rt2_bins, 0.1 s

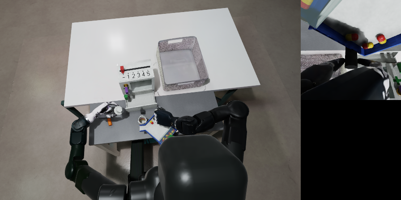R 368 -7 147, 54 1 -84, -2 100 0, 23, tips -15 83 173, -17 131 182, -23 96 122, -42 99 120, -60 102 115. L 408 232 150, -28 -96 5, 96 -28 6, 40, tips -4 93 170, -6 150 180, 4 105 117, 24 109 118, 42 111 116. Camera 63 58 1043, 40 -1 -91, -8 -100 -2

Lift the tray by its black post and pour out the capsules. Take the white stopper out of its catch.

0 128 128 128 128 128 128 255 128 128 128 128 128 128 128 128 128 128 128 128 128 128 128 128 128 128 128 128 128 255 128 128 128 128 128 128 128 128 128 128 128 128 128 128 128
